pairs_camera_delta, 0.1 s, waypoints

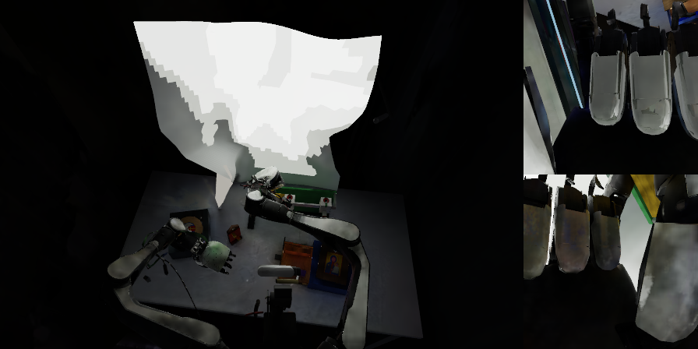R 43 84 1222, -12 55 83, -12 82 -56, 18, tips 44 94 68, 47 50 74, 26 76 7, 41 75 -7, 54 72 -21. L -177 347 1206, -18 88 44, 95 27 -14, 33, tips 46 -99 68, 45 -41 71, 25 -71 7, 30 -78 -17, 50 -69 -22. Camera 1288, -2 -56 -83

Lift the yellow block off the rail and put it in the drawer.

R: position x=+0 y=-11 z=-15 rotation rx=+0.5 ry=-0.2 rz=-0.2 grip=-18 thumb thumb_x=+0 thumb_y=+1 thumb_z=+0 index index_x=+0 index_y=-1 index_z=+0 | L: position x=+0 y=+0 z=+0 rotation rx=+0.0 ry=+0.6 rz=+0.2 grip=+4 thumb thumb_x=+1 thumb_y=+1 thumb_z=-1 index index_x=+0 index_y=+0 index_z=+0 ring ring_x=+0 ring_y=+0 ring_z=+0
